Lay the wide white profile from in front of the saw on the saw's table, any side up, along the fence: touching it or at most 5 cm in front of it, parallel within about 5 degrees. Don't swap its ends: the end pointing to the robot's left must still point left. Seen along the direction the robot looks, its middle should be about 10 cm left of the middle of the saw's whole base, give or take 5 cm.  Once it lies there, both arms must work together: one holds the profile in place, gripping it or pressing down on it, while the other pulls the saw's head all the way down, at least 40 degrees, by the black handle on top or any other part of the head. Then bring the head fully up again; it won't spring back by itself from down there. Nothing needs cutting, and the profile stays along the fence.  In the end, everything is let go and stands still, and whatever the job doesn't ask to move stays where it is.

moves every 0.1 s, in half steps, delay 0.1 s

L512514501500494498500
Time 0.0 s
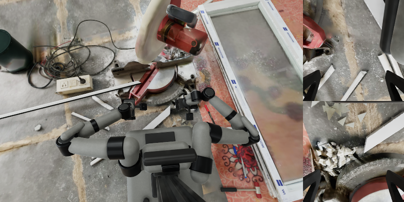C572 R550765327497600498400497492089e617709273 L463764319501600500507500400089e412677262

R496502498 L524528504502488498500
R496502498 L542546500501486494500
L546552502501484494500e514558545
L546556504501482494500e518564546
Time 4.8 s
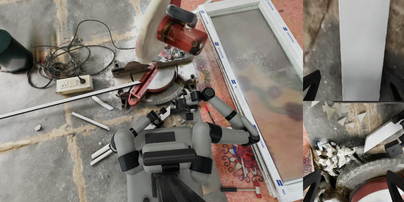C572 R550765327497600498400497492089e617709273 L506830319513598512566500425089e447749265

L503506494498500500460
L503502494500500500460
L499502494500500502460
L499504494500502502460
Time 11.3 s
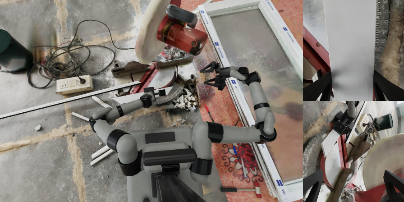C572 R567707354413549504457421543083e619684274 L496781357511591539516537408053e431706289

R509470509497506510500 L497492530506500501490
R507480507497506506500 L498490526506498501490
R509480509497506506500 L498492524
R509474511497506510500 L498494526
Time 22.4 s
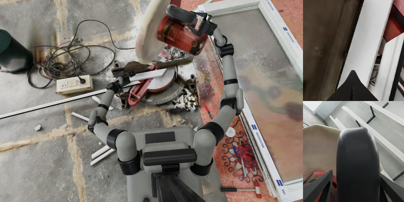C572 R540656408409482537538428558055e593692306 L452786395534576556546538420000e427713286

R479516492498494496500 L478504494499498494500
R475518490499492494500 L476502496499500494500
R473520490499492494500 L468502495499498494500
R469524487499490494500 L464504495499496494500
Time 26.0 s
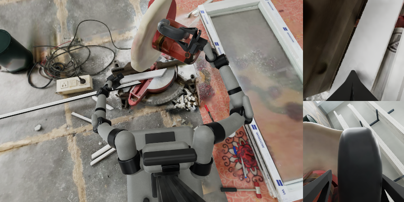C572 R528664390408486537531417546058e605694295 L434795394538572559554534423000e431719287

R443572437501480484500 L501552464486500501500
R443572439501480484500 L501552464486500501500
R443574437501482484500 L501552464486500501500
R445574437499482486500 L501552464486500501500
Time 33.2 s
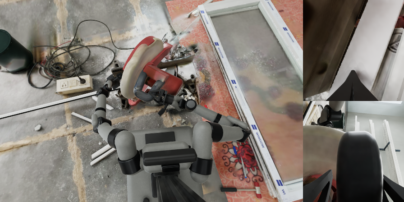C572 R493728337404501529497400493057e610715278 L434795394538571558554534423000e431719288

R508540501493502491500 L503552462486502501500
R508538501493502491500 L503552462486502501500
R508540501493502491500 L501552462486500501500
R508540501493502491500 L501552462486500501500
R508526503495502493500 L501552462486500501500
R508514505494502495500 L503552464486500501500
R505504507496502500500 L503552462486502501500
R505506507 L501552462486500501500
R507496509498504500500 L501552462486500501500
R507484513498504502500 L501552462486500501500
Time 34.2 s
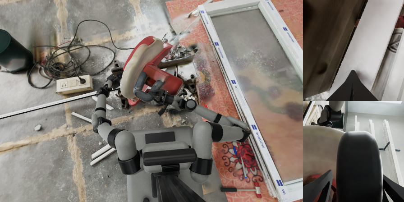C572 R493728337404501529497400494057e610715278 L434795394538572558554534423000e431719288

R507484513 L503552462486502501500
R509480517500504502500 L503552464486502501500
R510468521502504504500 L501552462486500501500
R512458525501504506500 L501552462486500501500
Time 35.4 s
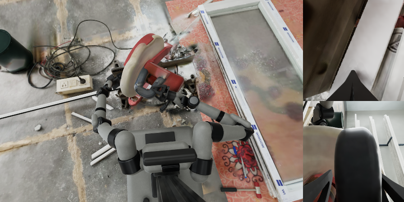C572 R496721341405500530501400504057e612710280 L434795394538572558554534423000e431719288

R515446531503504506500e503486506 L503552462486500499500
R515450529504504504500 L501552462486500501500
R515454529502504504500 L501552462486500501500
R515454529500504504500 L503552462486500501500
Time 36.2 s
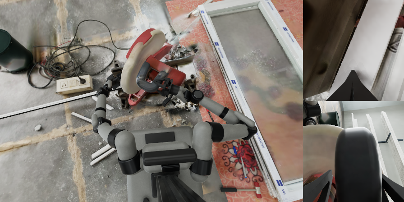C572 R499711346405498530506401510057e613704281 L434795394538572558554534423000e431719288

R516458527 L501552462486500501500
R516462527502504504500 L501552462486500501500
R517462530500504504500 L501552462486500501500
R519458532498504504500 L503552464486500501500
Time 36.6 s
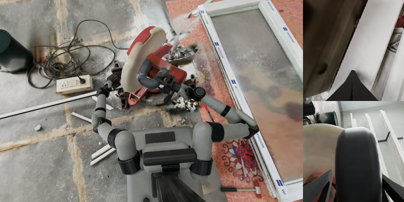C572 R501706349405496530508401514057e613701282 L434795394538572558554534423000e431719288

R521458532500504504500 L503552462486500501500
R521460532500504504500 L501552462486500501500
R521460532500504504500 L501552462486500501500
R521460532498506504500 L503552462486500501500
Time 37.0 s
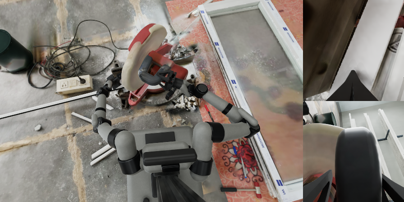C572 R503701352405495530510402517057e613699283 L434795394538572558554534423000e431719287

R518466528500506504500 L503552462486500499500
R518466528500504504500 L503552464486500499500
R519464530498504504500 L501552462486500499500
R523462534498504504500 L501552462486500501500
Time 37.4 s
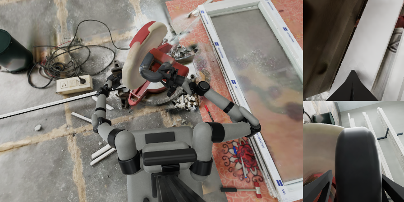C572 R505697355405495530512403521057e613697283 L434795394538572558554534423000e431719287

R523462534498504504500 L501552462486500501500
R523464532498504504500 L501552462486500501500
R521466532498506504500 L503552462486500501500
R521466532498506504500 L503552462486500501500
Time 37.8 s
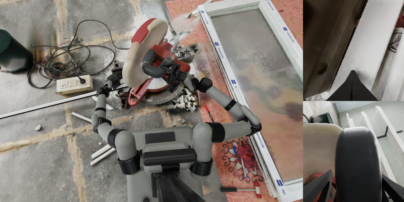C572 R507693359405494531514404524057e613695284 L434795394538572558554534423000e431719288

R520472528 L503552462486502499500
R520472528498504502500 L503552464486502499500
R521472530496504504500 L501552462486500501500
R523468532496504504500 L501552462486500501500
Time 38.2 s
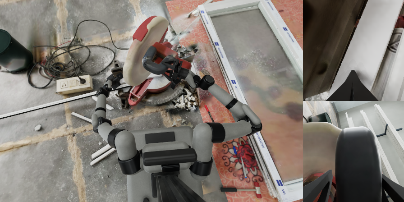C572 R509689362405493531516405526057e613694285 L434795394539572558554534423000e431719288

R523468532496504504500 L503552462486500501500
R523470532496504504500 L501552462486500501500
R523470532496504504500 L501552462486500501500
R521472530496504504500 L501552462486500501500
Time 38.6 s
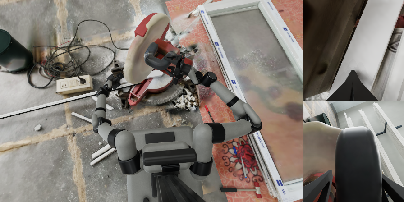C572 R512684366405492532518407531057e612693286 L434795394538572558554534423000e431719288

R521474530496504504500 L503552462486500501500
R523474530496502504500 L503552462486500501500
R523474530496502504500 L503552462486500499500
R523474530496504504500 L503552462486500499500
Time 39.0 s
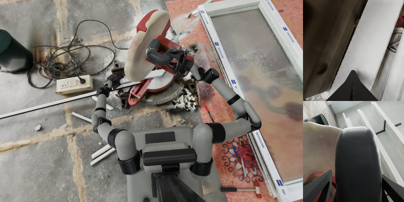C572 R514681370406491532520408534057e611692287 L434795394538572558554534423000e431719288

R521476530496504504500 L501552462486500501500
R523476530496502504500 L501552462486500501500
R523476530496502504500 L501552462486500499500
R522478528496502504500 L503552462486500499500
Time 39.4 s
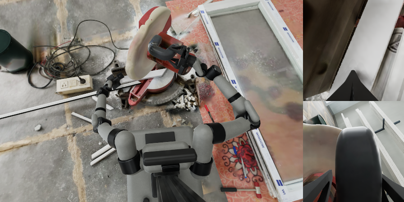C572 R517676375406490532523410537057e610692289 L434795394538572558554534423000e431719288

R522480528494502503500 L501552462486500501500
R522480528494502503500 L501552462486500501500
R522480528494502503500 L501552462486500499500
R522480526496502504500 L503552462486500499500
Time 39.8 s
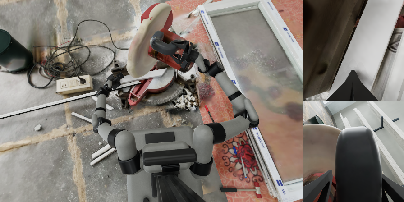C572 R520673379406488533525412541057e609692291 L434795394538572558554534423000e431719288

R522482526496502504500 L501552462486500501500
R520482524494502503500 L501552462486500501500
R520484524494500503500 L501552462486500499500
R520484526494500503500 L503552462486500499500
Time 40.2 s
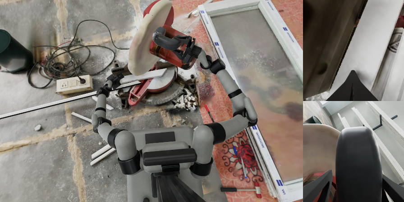C572 R522670383407488533527414543057e608692292 L434795394538572558554534423000e431719288

R520484526494500503500 L501552462486500501500
R518484522496500504500 L501552462486500501500
R516484521496500504500 L501552462486500499500
R516484521496500504500 L503552462486500499500
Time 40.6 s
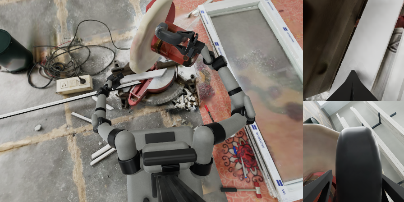C572 R526666388407487534529416546057e606692295 L434795394538572558554534423000e431719288

R518486524494500503500 L501552462486500501500
R516488520494500503500 L503540470490500499500
R515488517 L504530476492502499500
R513488515496498502500 L506522482494502497500
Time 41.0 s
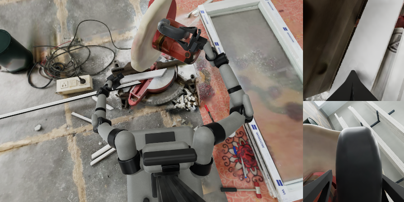C572 R528664392407486535531418549057e604692297 L434795394538572558554534423000e431719287

R513490517496498502500 L507514489496502498500
R513492515496498502500 L508504495498502498500
R513490515496500502500 L508494501500502498500
R509492509 L506494501
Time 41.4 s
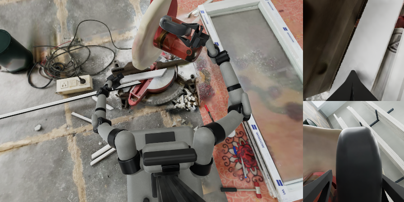C572 R531662396408485535533420551057e602692299 L434795394538571558554534423000e431719287

R511492513496498502500 L504490500
R515490517496498504500 L502486498
R516490520494498503500 L500484498
R514490519494498503500 L498482498
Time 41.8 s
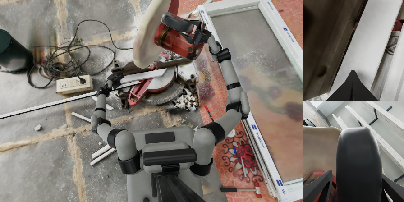C572 R533660400408484537534422553057e600692301 L435794394539571558553534422000e430719286

R511490515496498504500 L496484498
R509492511 L496478496
R507494509496496502500 L497470494
R507494509 L494464495
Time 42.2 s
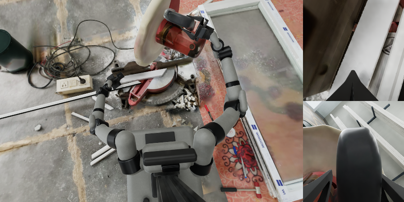C572 R536658404409483538536425555057e597691303 L436791393540572557553533422000e427717284

R507494509496496502500 L490464495
R504498504 L492474497
R508498499498496500534 L495476493502500500540
R516500495500496500534 L497474488502500500540
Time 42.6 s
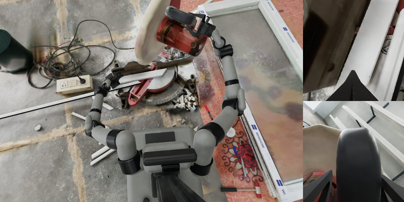C572 R538657406409483538537427557063e595691305 L435786391540572558553533422004e423714282

R522498498500498502521 L493472485500500500540
R522494498 L489478485498498500540
R523500492 L491484487500498500540
R527500488 L497484490500500500533
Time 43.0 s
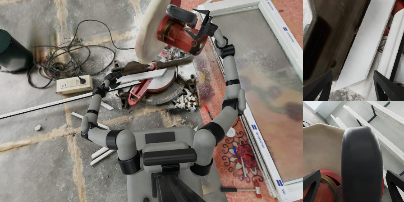C572 R541657407409484537537427558089e595691305 L434781389540571558554533423065e420711278

R529502487 L497488490500500500517
R527500486 L497490490498500500506
R523498486 L497488492
R517500487 L499492492
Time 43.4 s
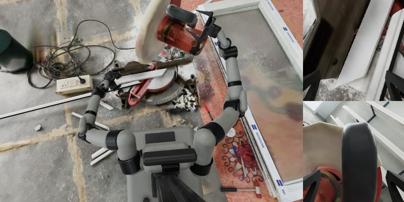C572 R545658406409483537537428558089e597692303 L433779387540571558554533423089e418709277

R515498489 L498494496
R515498487 L498496500
R517496487
R517498487
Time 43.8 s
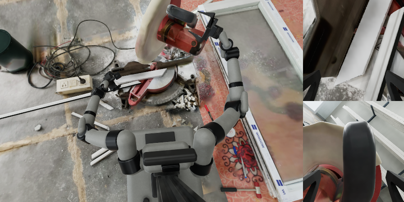C572 R547658405409483537537428559089e598692302 L433779386540571558554533422089e417709276

R515498489
R513498489
R513496489
R513496487
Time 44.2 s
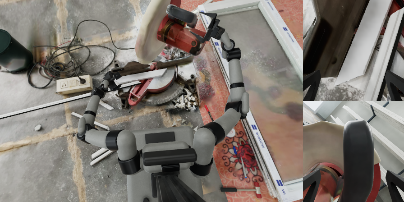C572 R550659404409483537537428559089e599692302 L433779387540571558554533422089e417708276

R511496489
R511496489
R511498489
R513498489
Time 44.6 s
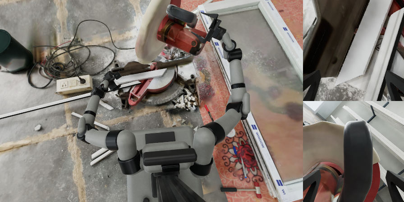C572 R551659403409483537537428559089e600692301 L433778387540571558554533422089e417708276

R513498489
R513496489
R513496489
R511496489
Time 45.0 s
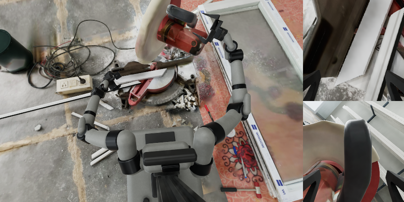C572 R553659403409483537537428559089e601692300 L433778387540571558554533422089e417708276

R507496491
R503496492
R503496492
R503494492
R503496492
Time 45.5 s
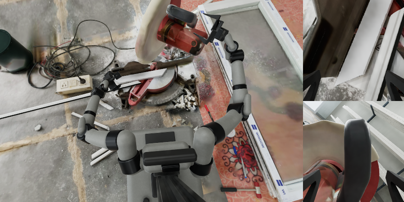C572 R554659402409483537537428558089e601692300 L433778387540571558554533422089e417708276

R503496494
R502498496
hold
hold
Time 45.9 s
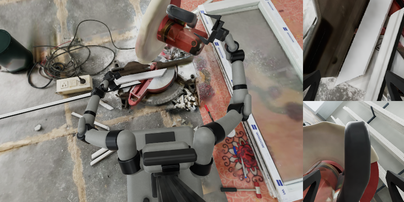C572 R554659402409483537537427558089e601693300 L433778387540571558554533422089e417708276

hold
hold
hold
hold
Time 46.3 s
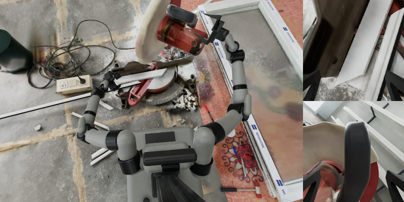C572 R554659402409483537537427558089e601693300 L433778387540571558554533422089e417708276

hold
hold
hold
hold
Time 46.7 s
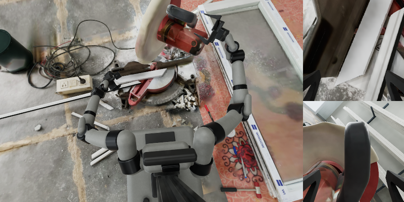C572 R554659402408483537537427558089e601693300 L433778387540571558554533422089e417708276

hold
hold
hold
hold
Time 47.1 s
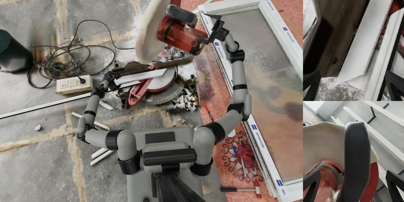C572 R554659402408483536537427558089e601693300 L433778387540571558554533422089e417708276

done
